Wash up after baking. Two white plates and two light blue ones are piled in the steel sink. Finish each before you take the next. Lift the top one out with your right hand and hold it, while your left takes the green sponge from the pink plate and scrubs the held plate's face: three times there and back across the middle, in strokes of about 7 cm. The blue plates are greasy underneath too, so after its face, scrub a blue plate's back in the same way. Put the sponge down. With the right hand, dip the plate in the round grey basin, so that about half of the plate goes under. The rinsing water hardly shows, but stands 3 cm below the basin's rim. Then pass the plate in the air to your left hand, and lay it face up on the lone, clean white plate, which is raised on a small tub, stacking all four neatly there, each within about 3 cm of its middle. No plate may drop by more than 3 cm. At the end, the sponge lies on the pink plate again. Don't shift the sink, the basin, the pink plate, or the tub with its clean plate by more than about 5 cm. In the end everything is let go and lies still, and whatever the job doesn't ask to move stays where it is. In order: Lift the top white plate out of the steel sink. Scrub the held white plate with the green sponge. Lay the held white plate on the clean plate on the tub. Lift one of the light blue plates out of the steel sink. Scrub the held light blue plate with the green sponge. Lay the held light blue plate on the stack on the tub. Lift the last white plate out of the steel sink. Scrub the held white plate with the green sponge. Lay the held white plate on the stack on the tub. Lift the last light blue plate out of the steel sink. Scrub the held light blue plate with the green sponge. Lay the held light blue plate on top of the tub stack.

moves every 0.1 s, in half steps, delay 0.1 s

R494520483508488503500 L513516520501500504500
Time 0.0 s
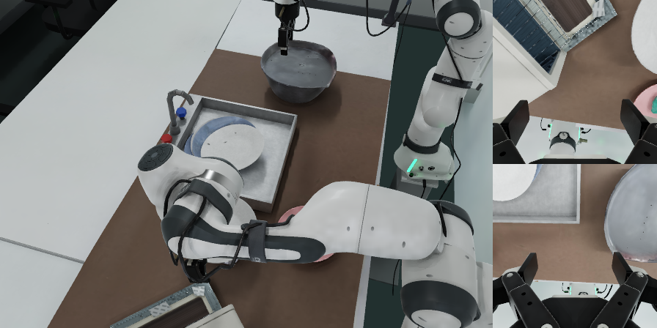C551 R533714541506600494526504596087e644660518 L480727355522597490516507598087e578662326

R487538465515478508500 L524534543501498508500
R487542463517476508500 L527538549501498510500
R492552455523470509500 L541546559502496512500
R498552454526466511500 L551544562502496516500
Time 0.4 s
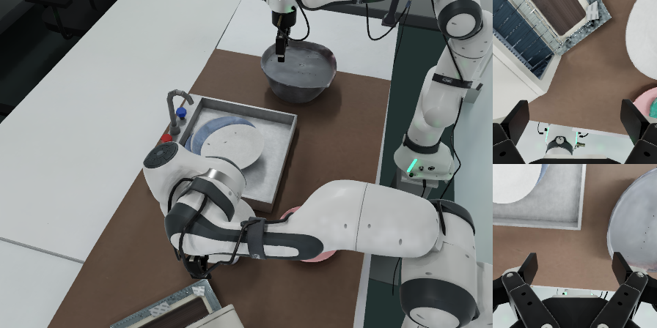C551 R529719537504600499519500598087e644660517 L480731360521597489516507598087e579662327

R503540463524470511500 L551534549504496514500
R504542459524466513500 L556536551504496516500
R504544459526464513500 L558538553504496516500
R505538465522468511500 L551534545504496516500
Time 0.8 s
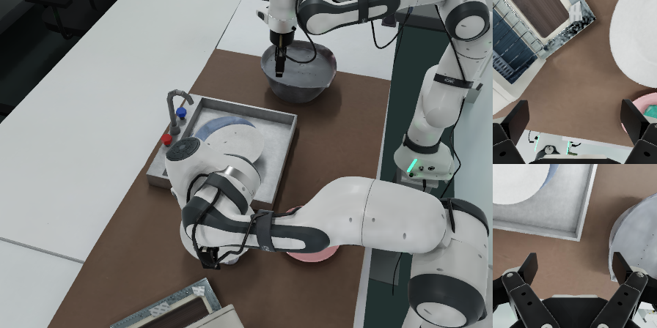C551 R526727530499600510505490599087e646659514 L485738369516598490516508598087e583661327

R505542461524468511460 L556538551504496514500
R502544459526464513460 L558540553506494515500
R504534467522470511460 L550534543506494513500
R505536461524466513464 L557536547506494513500
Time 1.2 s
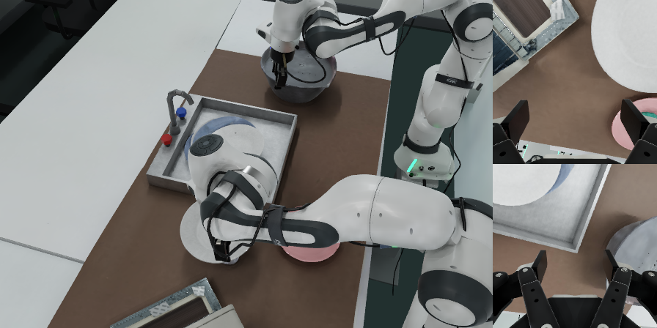C551 R524734524492598520491480597060e649659512 L490745377510599490514508599087e588660327

R502536459526464513481 L561540548506494513500
R504528467522468511488 L556532543506494511500
R507530461522468511500 L563536544506494511500
R505530461524466513500 L567538545506494511500
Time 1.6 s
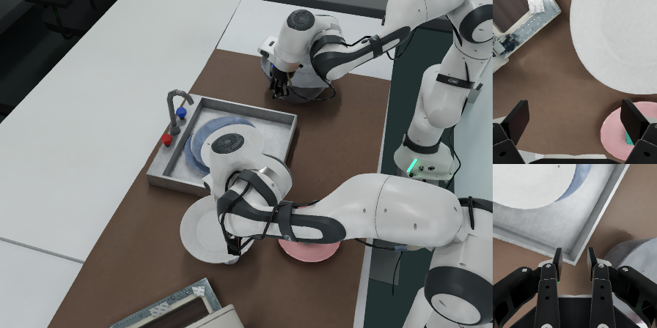C551 R522741517484595527477469592033e651658511 L496751384506599491513508599087e591660326

R505522467522470513500 L558530536505494509500
R507524461522468513500 L566534537507494509494
R506524459524468515500 L568534539507494509494
R507518465520472513500 L561528532507494507495
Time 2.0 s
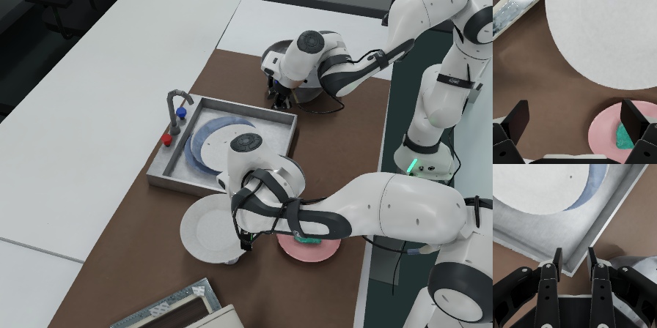C551 R521746511474591533464459584033e652658509 L503758391503600492511507599085e594660327

R509520460520472515500 L569532533505494507500
R506518459522470515500 L573534534507494507500
R507512465518474516500 L564526527507494507500
R508514458520472515500 L570530527507494505500
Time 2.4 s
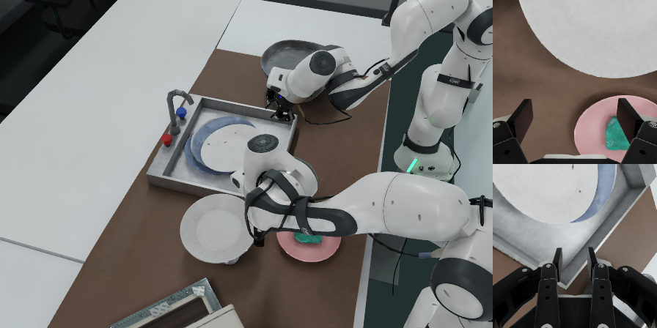C551 R519751505464586537454449573033e653658508 L511764397501600493510507599082e596659327

R508514456520470515500 L575532528507492505500
R509510462518474514500 L566524523507492505500
R511512460518472516500 L572528524507492505500
R508512456520470515500 L576530524507492505500
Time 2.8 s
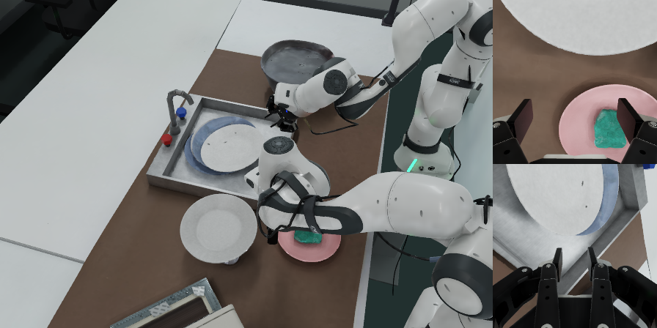C551 R519755499454580539447440560033e653659507 L519770402501600495508505600082e598659327

R507508465516474514500 L565524519506494503500
R507512461516472514500 L571526520506494503500
R504514459518470516500 L574528522506492503500
R503512465516474514500 L565524519506492503500
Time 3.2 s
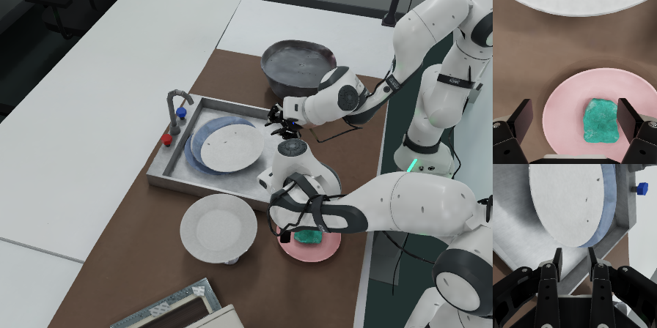C551 R519757493443573538443432545033e653659506 L528776407501600496506504600082e599659328

R503526461516472514500 L570528521506492503500
R496532460516470514500 L570528523506492503500
R495534462514474510500 L563526519506492503500
R492546473509482507500 L557522518505494503500
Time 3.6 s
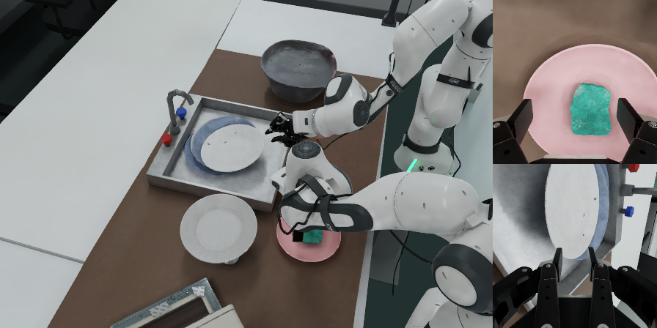C551 R519760487433565536442424529033e652659506 L537781411501600497503503600082e600660328

R490546483505488503500 L546518514505494503500
R487546492503492504500 L538514513505494503500
R485540496 L532512512506494501500
R485530496 L528510510506496501500
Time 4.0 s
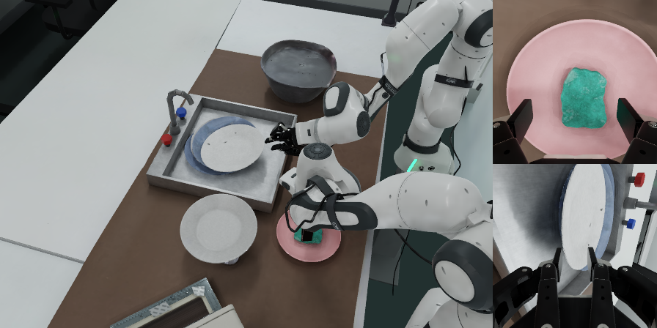C551 R518767485430563533441422522033e647659506 L543784413501600497502503600082e601660329

R485520494 L525508509504496501500
R483514494501498506500 L523508509504496501500
R483512494501498506500 L523508509504496501500
R483512496 L521508509504496501500
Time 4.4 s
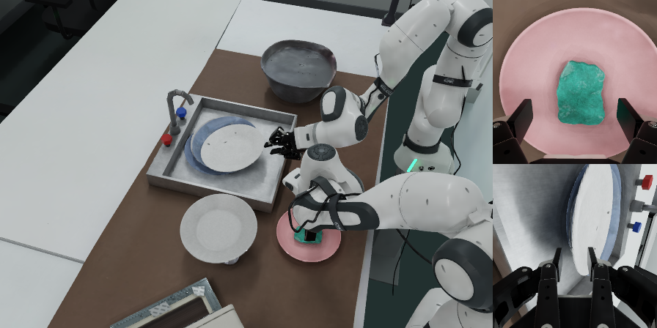C551 R518772484429563532441422521033e643660507 L545786414501600498502502600082e601660329

R485512496 L521508509504496501500
R485508496 L519506507
R485502496 L515506508
R487498496 L513504506
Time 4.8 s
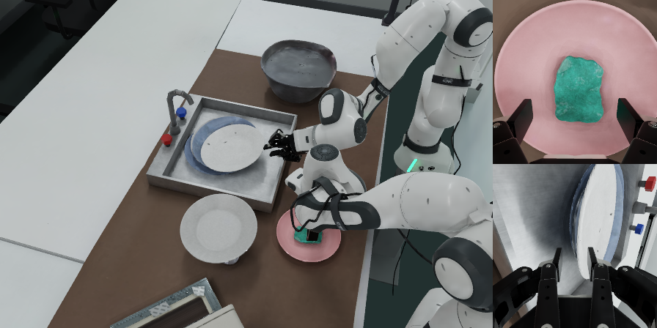C551 R517774484429563532440422521033e641660507 L547786414500600498501502600082e601660329

R487494496 L511504505
R490492497 L511502505
R490492497 L511502505
R492496497 L511502505
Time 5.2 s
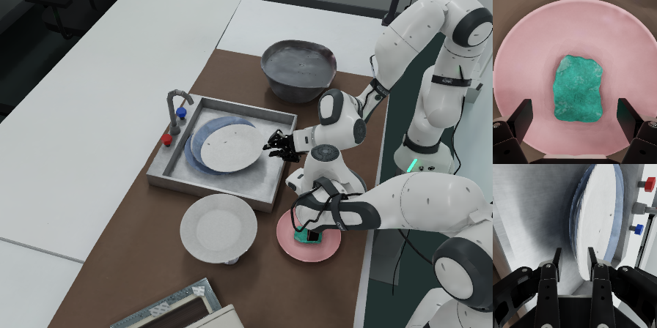C551 R517774484429562532441422521033e640661507 L547787414500600499501501600082e601660329

R494498499 L508500501
R496500499
hold
L498496498
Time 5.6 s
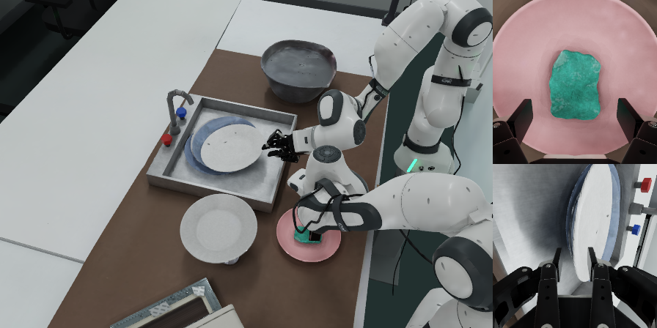C551 R516774484428561532442421521033e640661507 L548787415500600500500500600082e602660329

L498496498
L498496498
L498496498
L498496498
L498496498
L498496498
L498496498
L499496496
L499498496
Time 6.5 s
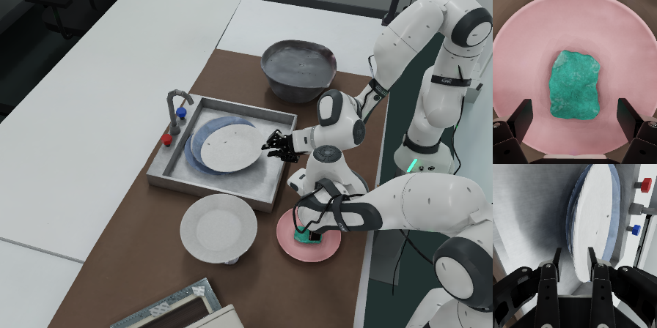C551 R516774484428561532442421521033e639661508 L548787415500600500500500600082e602660329

hold
L499500496
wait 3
R491510507503498506494 L500518498
R480520513506498511494 L500534498500502498500
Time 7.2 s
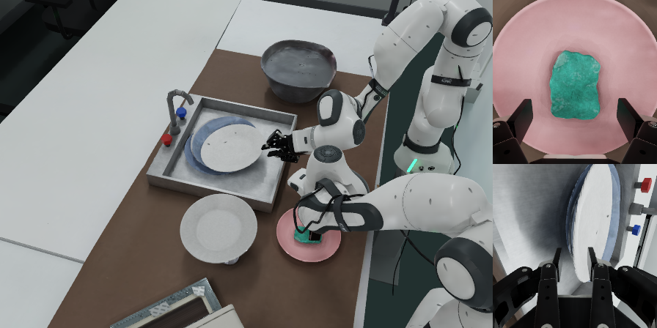C551 R515774484428561532443421521032e639661508 L548787415500600500500500600082e602660328

R474530516503500510495 L500550500
R474538514 L499560504500506500500
R471536510 L497566510500506500500
R465530509 L496568515500506498500
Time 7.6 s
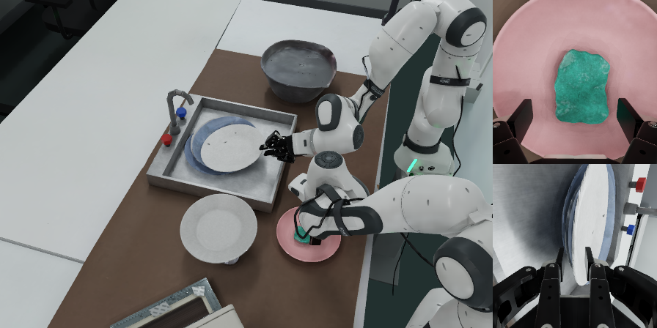C551 R513776486424556533446417518027e635662508 L549791413500600500500500600082e601660329

R473520508 L492562515500506498500
R480514505 L492554515
R488510504 L492548515
R492506503 L492544515
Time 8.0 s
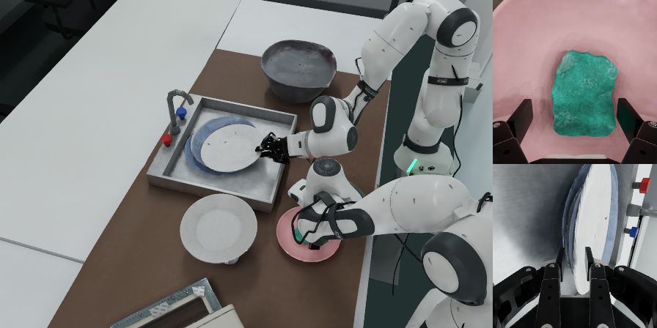C551 R510779487424557533446418518027e631663510 L549797413500600501501499600082e597660332

R494506503 L492536515
R497506505 L494530515
R496506503500500500473 L494526515
R496506501500500500473 L494522515
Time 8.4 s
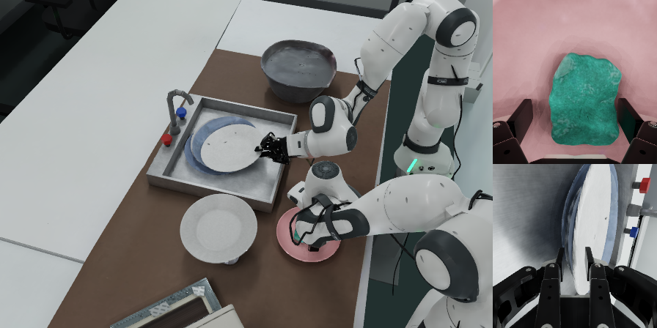C551 R509779487424557533446418518026e631663510 L549799413501600501501499600082e595660333

R498504498500500500475 L494520515
R500502498500500500492 L494520515
R502504498500500498493 L496520515
R502504498500500498493 L496516513
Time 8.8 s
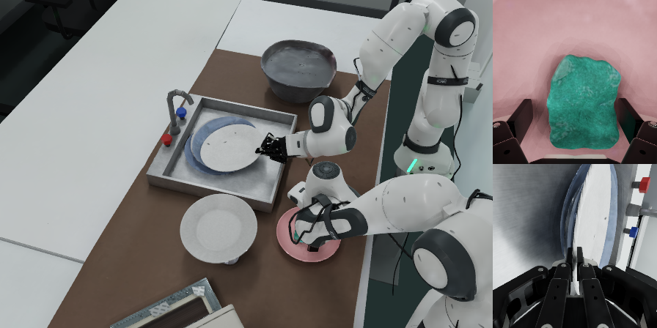C551 R509779487424556533447417518007e630664510 L549800413499600500502500600082e595661334

R502504498500500498493 L495510511
R502504498 L497510510
R502504498 L497510510
R502504498 L497510510
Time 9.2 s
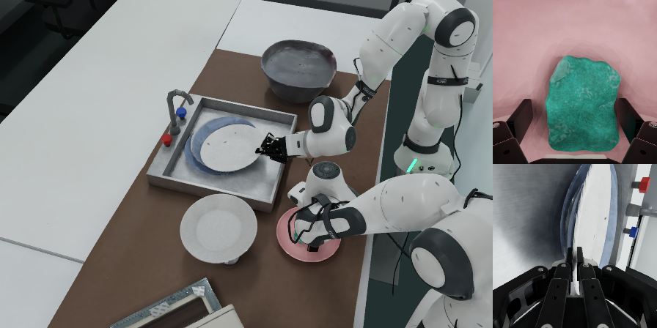C551 R509779487424556533447417518007e630664510 L549801413499600500502500600082e594661334

R502504498 L497510510
R502492498500500502493 L497510510
R502480498 L497510510
R502472498501500506493 L497510510
R502472498 L499510510
R502468500503500506493 L499510508
R504462499503500508493 L499510508
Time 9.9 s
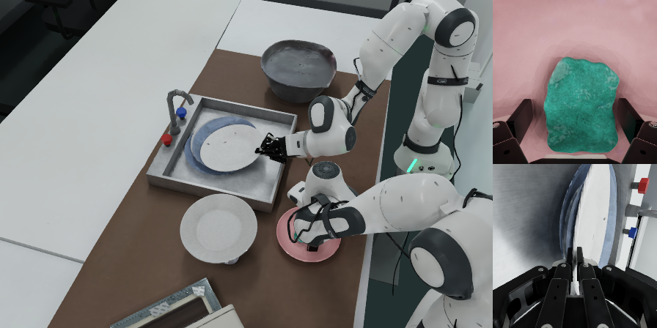C551 R508778487424556533447417518007e630664510 L548801414499600500502500600082e594661334

R504458501503500508493 L499510508
R504452501503500510493 L499510508
R505448503503500510493 L499510508
R507448505505500509493 L499510508
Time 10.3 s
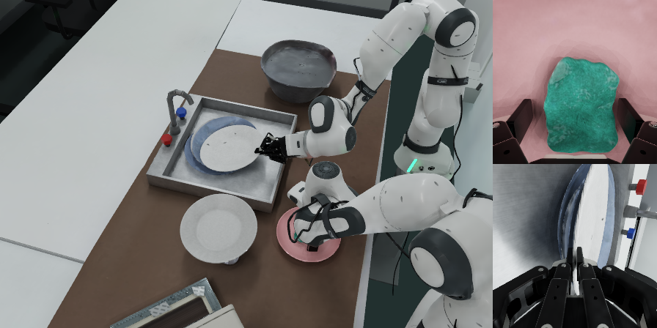C551 R508778487424555533447417518007e630664510 L548801414499600500502500600082e594661334

R507452505505502509493 L499510508
R509458507503502508493 L499510508
R509460509503502508493 L499510508
R510462511503502508493 L499510508
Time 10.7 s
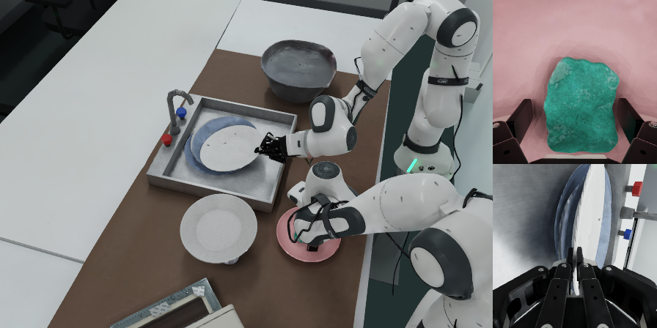C551 R508776486423555533448416518006e631663509 L548801414499600500502500600082e594661334

R508462511503502508493 L499510508
R510464511503502508493 L499510508
R512470511503502506493 L499510508
R511482509 L499510508
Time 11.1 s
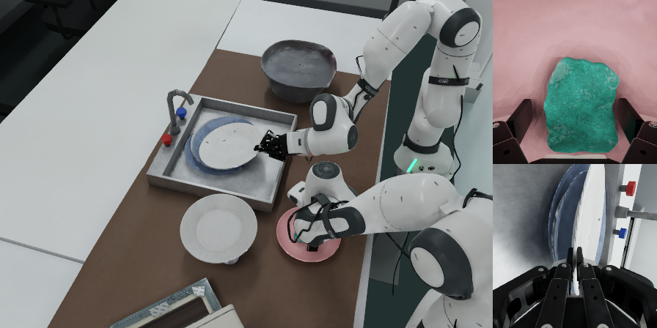C551 R508773486422553533450415517006e633663509 L548801414499600500502500600082e594661334

R509492505 L499510508
R504502501 L499510508
R500506498 L499510508
R495508497 L499510508
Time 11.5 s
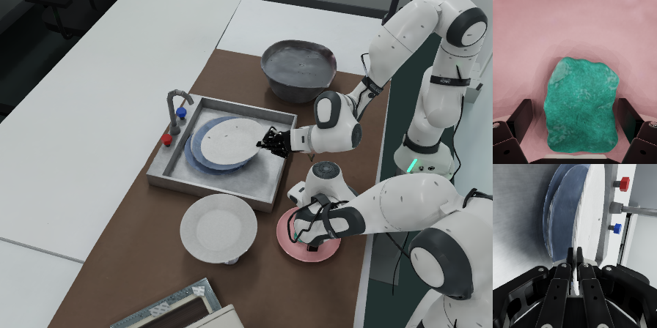C551 R509771488421551534451414517006e637662508 L548801414499600500502500600082e594661334

R495506497 L499510508
R494506497 L499510508
R494506497 L499510508
R494506497 L499510508
R494506499 L499510508
R494506499 L499510508
R494504499 L499510508
R494502499 L499510508
R494500499 L499510508
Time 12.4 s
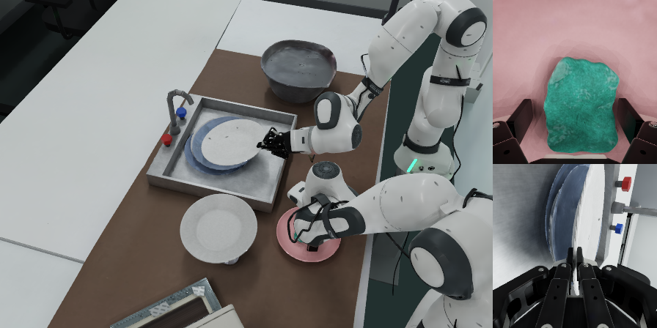C551 R510771487421552534451414517006e636662508 L548801414499600500502500600082e594661334

R494500499 L499510508
L499510508
L499510508
L499510508
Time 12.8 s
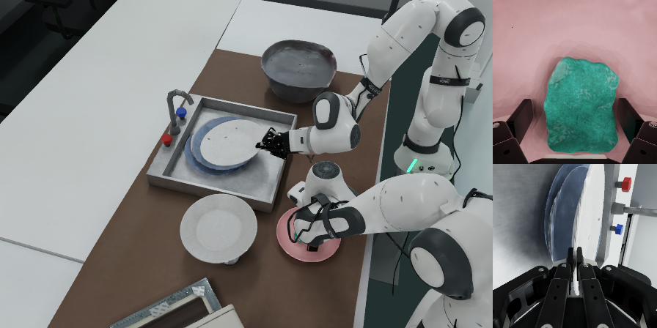C551 R509771487422552534451414517006e636662508 L548801414499600500502500600082e594661334

L499510508
L499510508
R502468500502498500493 L499498508
R504438499504496497493 L499484510
R506430501 L499480508
R518422499509486493493 L501482506
R530424500514478488493 L502486502
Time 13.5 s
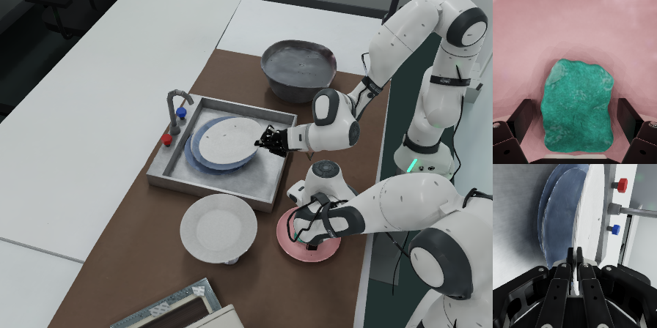C551 R508767486422553534450415517006e638661508 L548800415499600501502499600082e594661334

R540436500518472483493 L504488499
R549444503520470481493 L504488499
R553456507520470481493 L504488499
R555462506522468481493 L504488499
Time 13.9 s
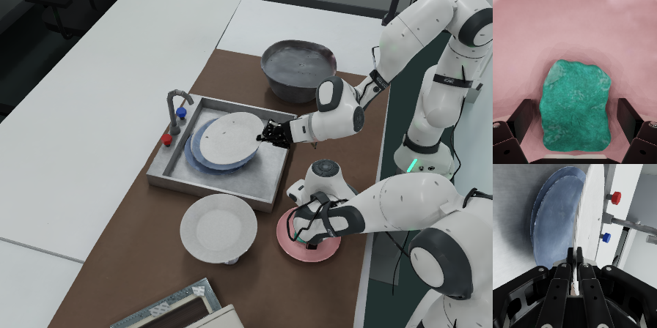C551 R510759485423557528442419504006e646660507 L548799415499600501502499600082e594661334

R555466506522468481493 L504490499500500498460
R553468505520468481493 L504494497500500498460
R553468503520468481493 L504496497500502498460
R555468500520468481493 L504496497500502500460
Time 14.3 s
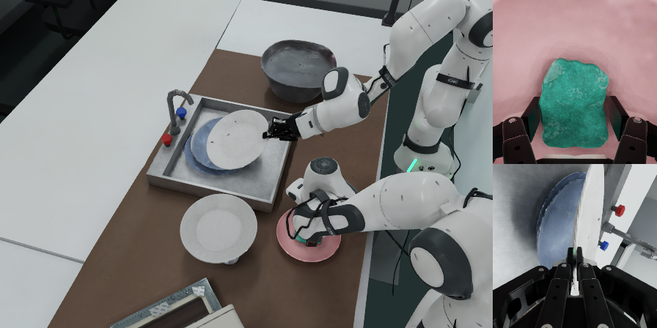C551 R515756484426563523434426487006e653659506 L548799415500600500502500600062e594661334

R552468497516470486493 L500466498502500500460
R550468493514472488493 L496436499502498500460
R547470491511474490493 L494408497502498500460
R541474492507480495493 L491416493
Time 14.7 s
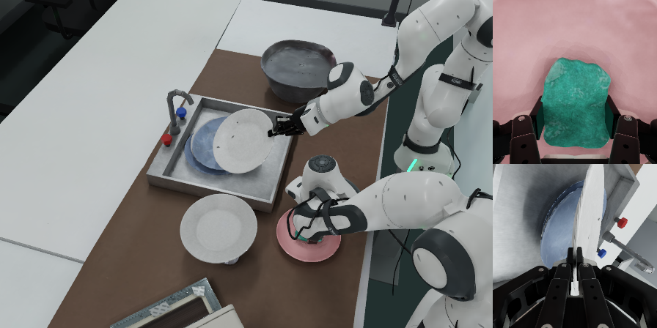C551 R519753484429568519430435471006e659658506 L549795416503600500502500600057e595660333

R541474490505480495493 L479414493506492499490
R541472490505478495493 L471416492510488497490
R543470488507474493493 L461412493513484492490
R539472491505480495493 L465430493511486492490
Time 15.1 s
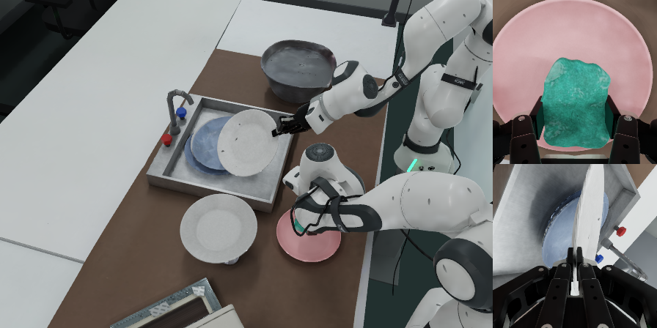C551 R522751482431571515430440463006e662658508 L546783416505600503498497600057e602660328

R540470486504478497493 L463428495513484490490
R544468482504478497493 L459428496513480490490
R546466480503474495493 L453420496514478488490
R540468484502478498493 L459436496513482490490
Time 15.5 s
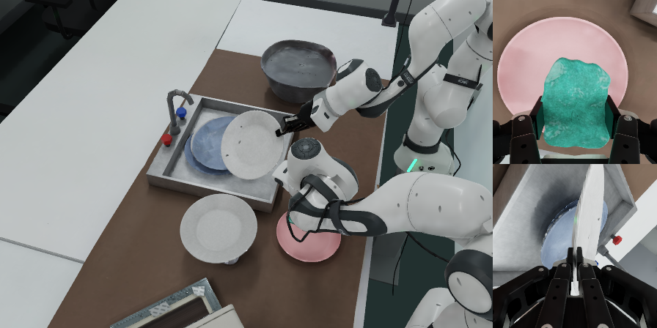C551 R525749480433573511431444454006e666658510 L541772417511599511489490599057e604659325

R544464482500478500493 L455434498512482488490
R547462477498476500493 L454432502514478488490
R552460469498472500493 L446424505516476486490
R555454460494470501493 L439424514518474483490
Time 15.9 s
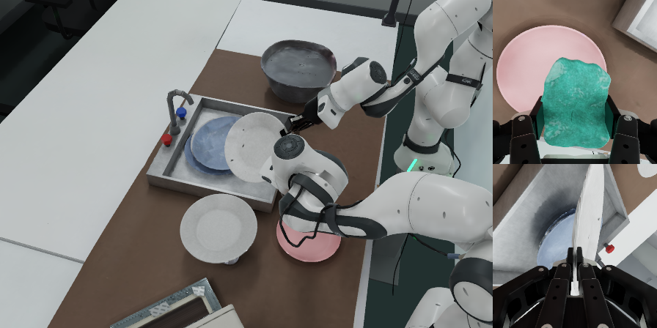C551 R528746477434575505435446447006e670659514 L536762418516597520479484596057e604659323

R558452456492470503493 L437426523518472483490
R556452456490470503493 L437436529516474484490
R558452456488470504493 L433452544516472482490
R556454456488470504493 L431466556515470478490
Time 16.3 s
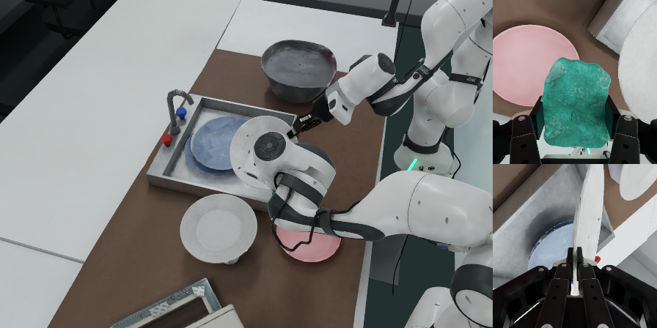C551 R533741470434575494443445440006e675659520 L529749422520592532467475591057e602659323

R556454454487470506493 L427476567513470476490
R546466467489478506493 L424488575513470476490
R536476483490486503493 L422494581511470476490
R525484494492490503493 L426498581511470476490
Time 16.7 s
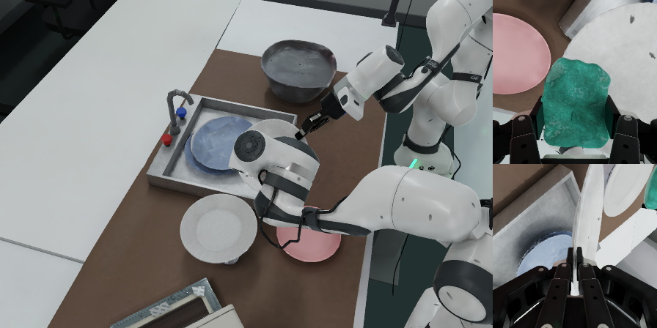C551 R538736464435574485450442436006e678661526 L521742431524586544455470584057e595659326

R520488497494492503493 L436504565507474481490
R518490498494494503493 L451522555502478488490
R518490496494494503493 L464538545499482492490
R516490498494494503493 L473544540499484494490
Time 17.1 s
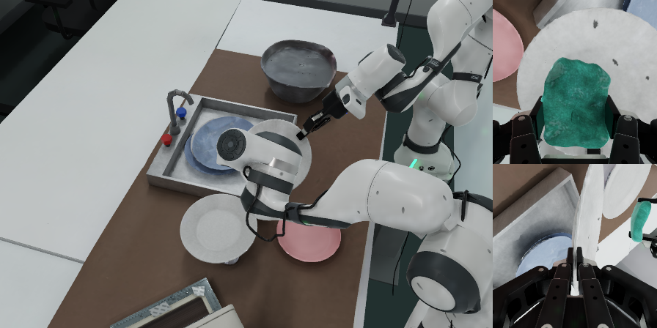C551 R539735464435574483451442435006e679661528 L516740440528581551446469578057e587661331

R514490500 L481546539497486494490
R508494501 L483542535497488496490
R504496499 L482538531497488496490
L482534529497488496490
